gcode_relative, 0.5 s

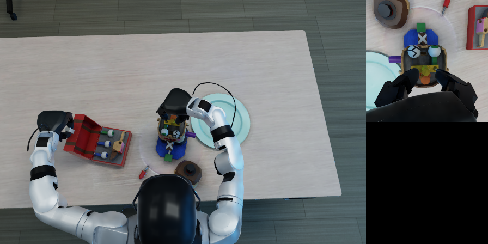R 355 -4 193, -13 13 -98, 21 97 10, 24, tips -9 67 129, -10 98 129, -47 40 57. L 333 358 156, 3 0 -100, 98 -19 3, 14, tips 2 72 121, 1 93 126, 45 46 56. Camera 28 -32 1064, 34 -1 -94, -1 -100 1

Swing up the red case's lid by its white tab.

T1 G91 G1 X0.6 Y0.1 Z-4.5 A0.0 B0.1 C-0.2 S20.8
T2 G91 G1 X0.4 Y0.4 Z0.3 A0.2 B0.2 C-0.1 S32.7
